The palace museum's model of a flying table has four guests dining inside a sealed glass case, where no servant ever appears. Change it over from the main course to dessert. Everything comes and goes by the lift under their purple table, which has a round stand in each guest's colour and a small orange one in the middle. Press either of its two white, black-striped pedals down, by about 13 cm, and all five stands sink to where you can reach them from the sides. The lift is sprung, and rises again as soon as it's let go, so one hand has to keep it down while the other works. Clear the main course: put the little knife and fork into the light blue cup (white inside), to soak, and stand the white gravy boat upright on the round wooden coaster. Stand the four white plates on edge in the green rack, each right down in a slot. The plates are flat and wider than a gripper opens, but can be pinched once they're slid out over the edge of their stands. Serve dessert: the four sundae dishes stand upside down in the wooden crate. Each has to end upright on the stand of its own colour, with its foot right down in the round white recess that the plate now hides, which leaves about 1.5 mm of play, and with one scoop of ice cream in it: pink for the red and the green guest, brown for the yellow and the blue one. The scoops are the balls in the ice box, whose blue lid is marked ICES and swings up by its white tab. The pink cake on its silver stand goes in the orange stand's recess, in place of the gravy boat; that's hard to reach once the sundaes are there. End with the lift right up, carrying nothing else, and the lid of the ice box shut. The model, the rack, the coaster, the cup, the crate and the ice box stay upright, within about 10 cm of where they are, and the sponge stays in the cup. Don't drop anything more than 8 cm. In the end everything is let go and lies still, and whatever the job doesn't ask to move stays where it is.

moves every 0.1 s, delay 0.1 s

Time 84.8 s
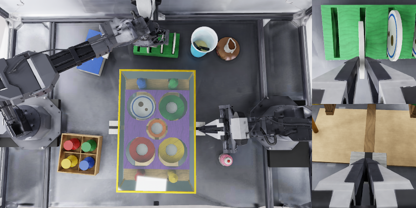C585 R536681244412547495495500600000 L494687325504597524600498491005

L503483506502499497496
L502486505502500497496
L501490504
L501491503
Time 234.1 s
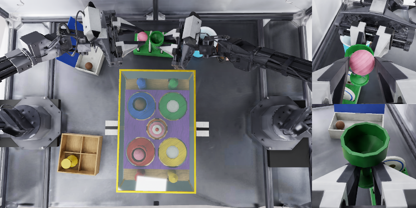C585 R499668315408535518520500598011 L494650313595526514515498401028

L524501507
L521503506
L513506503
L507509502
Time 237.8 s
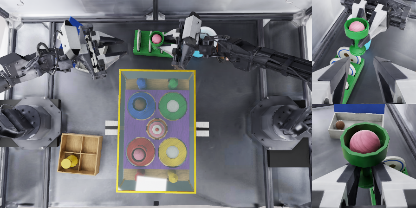C585 R499668315408535518520500598011 L476653304591531529530499405025

L475531432483493508487
L488524427481502505489
L495516423481508503492
R514503502500503500490 L498509423483513501495
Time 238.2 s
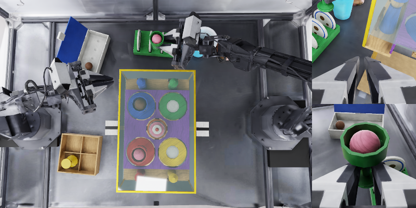C585 R499668315408535518520500598011 L468659279588541526535484408003

R528506503500507500490 L498504422484517500500
R549511494500508500490 L496506432487517500500
R563512485500509501490 L494509441489516500500
R563515468500504501490 L496523466493509502500
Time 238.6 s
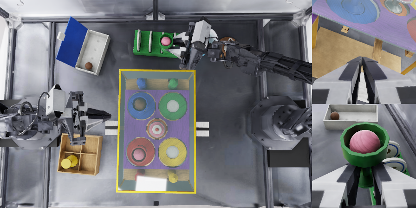C585 R509672314410536524526500597011 L466658253592540501516466407000

R557516454500500501490 L499535483497505503500
R546516440500494501490 L500544496499501504500
R528510457500495501490 L501536501499498504500
R523510451500492500490 L500539502498496505500
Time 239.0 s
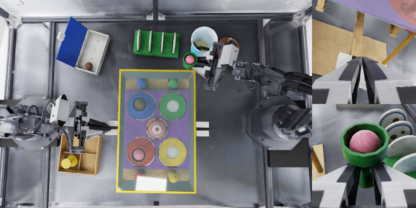C585 R527677299409534524525499597011 L465666246591540492508463407000

R520510439499489500490 L500549500499498507500
R519510424499486500490 L498563500500499510500
R510504429500489500490 L496572500501500512500
R503500437500493500490 L494574500501501513500
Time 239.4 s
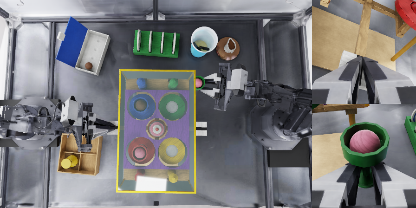C585 R532678279406533513513499599011 L467678246591541494512462408000

R489499452499498498491 L493564500501501512500
R478501461497501497490 L491554500501501511500
R465504479497502497490 L492535500501500508500
R455507493498502498490 L491523500501501507500
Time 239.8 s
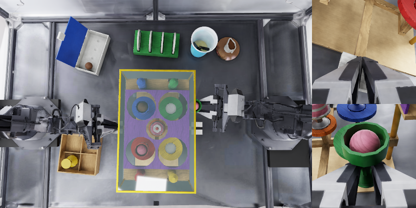C585 R526676262406533508509499600011 L468694246588548494514463408000

R461509503 L491516500500500506500
R470509502 L491515500501501505500
R480510500 L491514500501501505500
R485512499 L491514500501501505500
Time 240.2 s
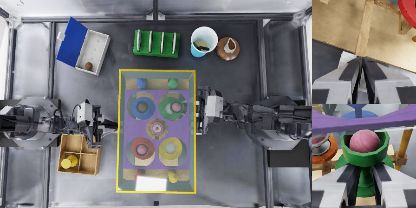C585 R514678262407535510511501599011 L467696246587549494515464408000

R491509499 L492512500500500505500
R496505498 L495508500500500503500
R499502498 L495507500
R500502498 L497504500
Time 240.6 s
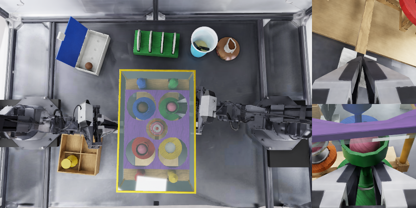C585 R511680263407535511512501599011 L466698246585552494515464408000

R500502498 L498502500
R500502498
R500502498
R500501499
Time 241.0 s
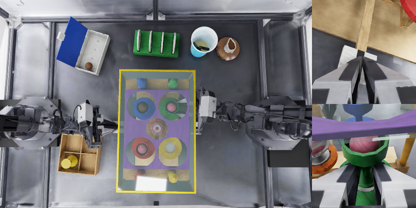C585 R511681263407535510511501599011 L465699246585553494516465408000

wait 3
R500503500
R500505500
R500505500
R501505500
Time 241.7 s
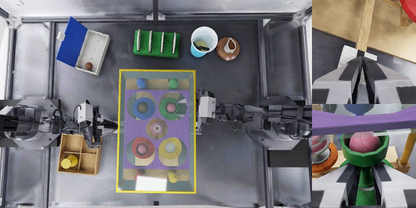C585 R510682262407535510511500599011 L465699246585553494516465408000

R501505500
R501505500
R502506500
R502505500
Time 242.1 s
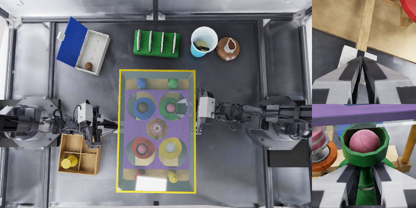C585 R510683262407534510511500599011 L465699246585553494516465408000

R502503500
R502503500
R502503500
R503504499
R503503499
R502503499
R502503500
R503503500
R502503500
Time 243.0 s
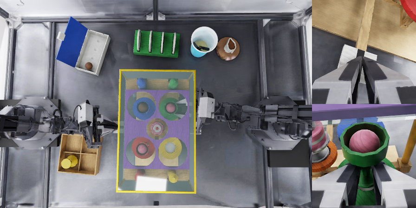C585 R510683262407534510511500599011 L465700246584553494516465408000

R501502500
hold
hold
hold
R500499500500500500530
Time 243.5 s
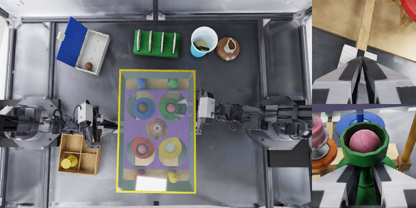C585 R511684262407535510511500599011 L465700246584553494516465408000

R500499500500500500530
R500499500500500500523
R499499500500500500505
hold
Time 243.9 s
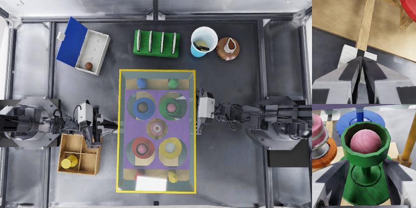C585 R511684262407535510511500599040 L465700246585553494516465408000

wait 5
R500498501
R509497500
R518496499
R528497499
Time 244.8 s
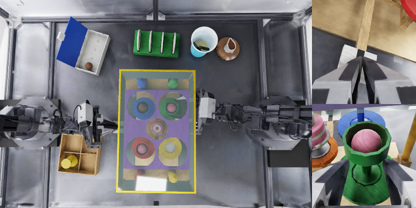C585 R512684262407535510510500599040 L465699246585553494516465408000

R534498498
R544498502
R553499507
R546500513 L500486500500500498500
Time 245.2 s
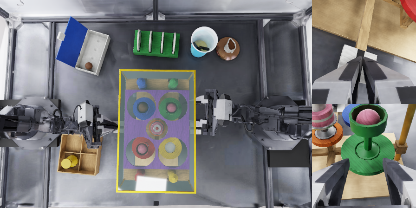C585 R524682261407535509509500600040 L465699246585553494516465408000

R535503515 L501473500500500497500
R520506509 L501460500500500495500
R510506504 L500454500500500494500
R504506500 L502449499500501493500
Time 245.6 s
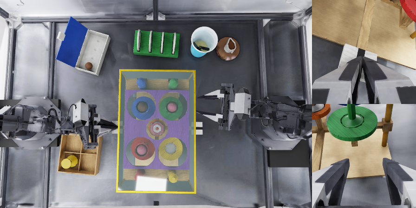C585 R535681265406534510511499599040 L464691247586551494515464408000

R503505500 L504446499500501492500
R503506500 L505453499500501493500
R503506501 L506460499500500494500
R502505501 L506467500501500495500
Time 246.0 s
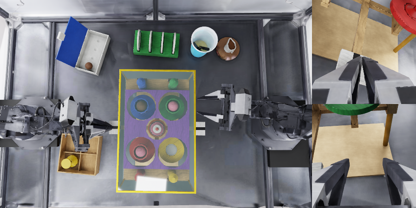C585 R535681264406534510510499600040 L464676247589545494513462408000

R502504501 L505470499501501496500
R501502501 L501469498500501497500
R501502501 L497468498500501497500
L482473489506507505540
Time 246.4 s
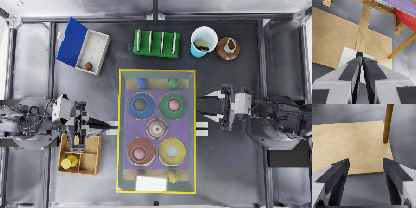C585 R536682265407535510510500599040 L463668247590543494512462408000

L469479480512513513540
L462494469519523521540
L460507462523529526522
L458513460523532529509
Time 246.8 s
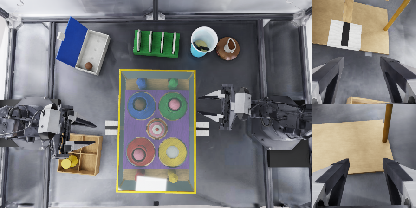C585 R536682265407535510511500599040 L451666240578561487500478402046

L457511459522534529500
L457511460521535530500
L457510461520535530500
L456509462520535530500
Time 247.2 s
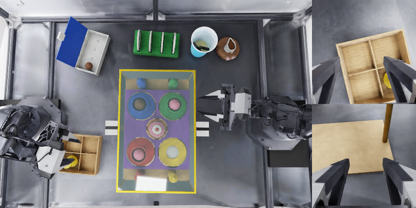C585 R536682265407535510510500599040 L434673227542589482463499407052

L456508462520536529500
L464514469517529524500
L471519475514522518500
L486522485507512509500
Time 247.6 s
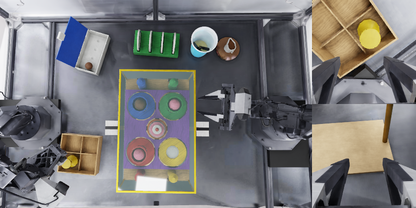C585 R536682265407535510510500599040 L419679217505600496430501428052

L496522491502506504500
L501514496
L501506498
L501501498
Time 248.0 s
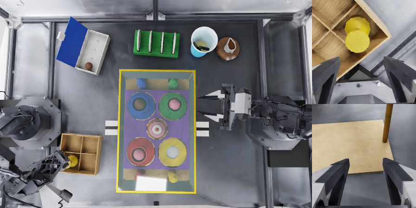C585 R536682265407535510510500599040 L416685214499600500425499434052

hold
L501499499
L502498499
L502498498
L501499499
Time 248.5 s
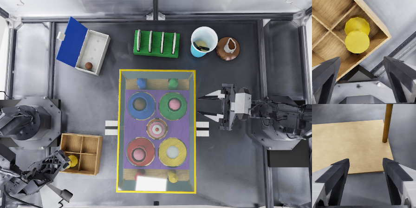C585 R536682265407535510511500599040 L416686214499600500425499434052

L502498499
L502498499
L501498498
hold
hold
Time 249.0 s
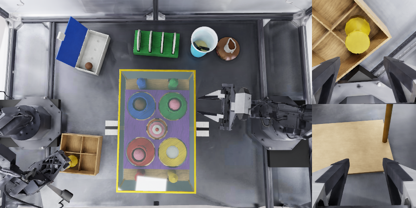C585 R536682265407535510511500599040 L416685214499600500425499434052

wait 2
L502510500
L505520501
L504527503
L502528505
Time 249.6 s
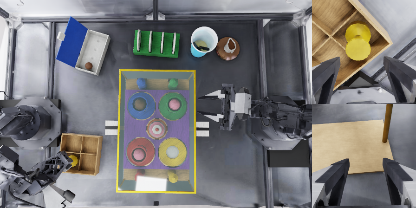C585 R536682265407535510511500599040 L418689213500600499424499435052

L500525504
L498523504
L498515504
L497508504
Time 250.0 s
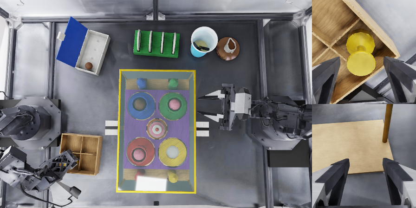C585 R536682265407535510511500599040 L419696213500600499425499434052

L497504504501500500492
L497504505501500500492
L497504504501500500484
L497503504501500501484
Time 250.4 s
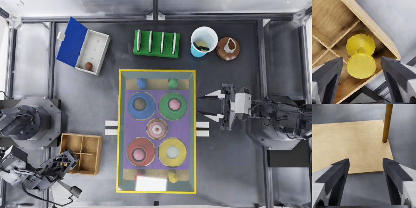C585 R536682265407535510511500599040 L419697213500600499425499434042

L498502503501500500484
L498501503501500500484
L498502502501500501492
L499501502501500501492
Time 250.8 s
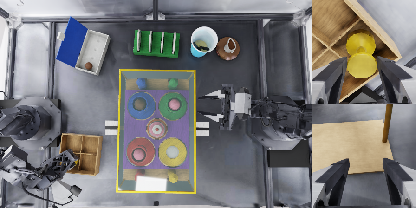C585 R536682265407535510511500599040 L418697213500600499425499434035

L499501502501500500492
L499501501
hold
hold
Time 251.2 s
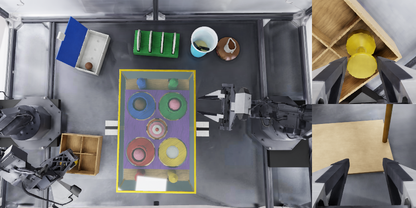C585 R536682265407535510511500599040 L418697213500600499425500434035

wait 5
R499490510499503506492 L500492502
R499481519499507511492 L499482501
R499465536499512519495 L500472500
R501455546498514524500 L503464496
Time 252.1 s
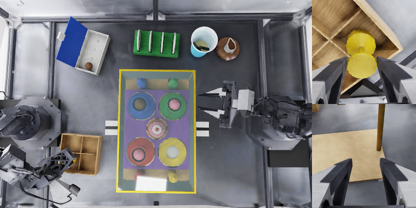C585 R535677269405527514515501599033 L417695215498600502425500434035

R499448552499513528500 L505452495497500498490
R495444553500511529500 L506444495497500498490
R490442551502505529500 L518442509496494491490
R486443550503501528500 L529445523496489483490
